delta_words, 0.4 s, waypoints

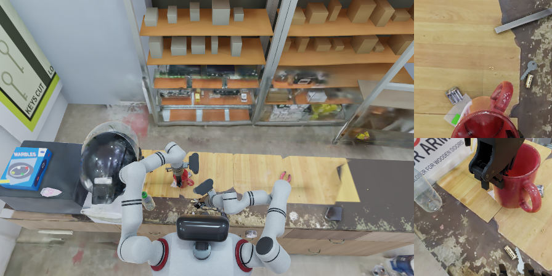R -30 1238 425, -42 86 28, 74 15 66, 27. L -127 1214 524, 0 100 1, 1 1 -100, 4. Camera 1342, 1 83 55, 100 -1 0

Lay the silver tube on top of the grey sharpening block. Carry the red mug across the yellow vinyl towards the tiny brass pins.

R right 9 up 14 away 30 tipaway 12 ccw 6 tipleft 10 open 1 L right 0 tipaway 0 close 4
